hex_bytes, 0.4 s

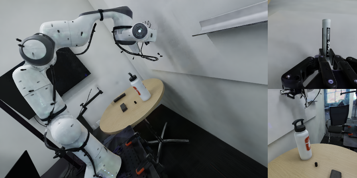R 20 80 1020, 1 16 99, -6 -98 16, 16. Camera 546, -23 34 91, 83 56 0

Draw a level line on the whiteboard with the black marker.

77A7C56EA80277C80AFF1
